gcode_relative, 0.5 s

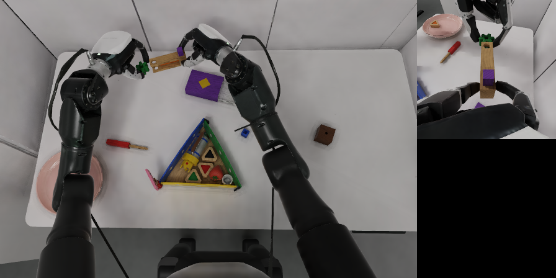R 614 81 166, -17 75 -63, 97 23 1, 21, tips -11 132 169, -8 176 167, -14 119 104, -35 126 109, -55 129 107. L 588 186 168, 3 -31 -95, 96 -24 11, 30, tips 3 124 174, 1 176 171, 10 120 106, 31 124 110, 49 127 105. Camera 150 -7 849, 32 2 -95, -2 -100 -3

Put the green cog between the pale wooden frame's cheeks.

T1 G91 G1 X0.0 Y-0.4 Z-0.7 A-0.3 B0.1 C-0.1 S0.0
T2 G91 G1 X4.9 Y-13.6 Z-0.9 A0.3 B0.6 C0.0 S0.0
